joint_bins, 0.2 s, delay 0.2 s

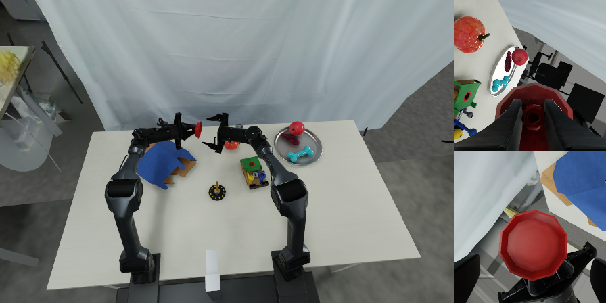R joints -8 116 -98 68 43 63, 482 30 264, 45 80 -40, -82 19 -53, 94. L joints -4 119 -95 -80 60 -9, 513 97 243, 44 -85 -30, 43 -9 90, 18. Camera -149 -11 1054, 56 -4 -83, -3 -100 3

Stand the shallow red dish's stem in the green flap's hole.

132 139 116 126 125 131 241 128 128 129 128 128 128 38
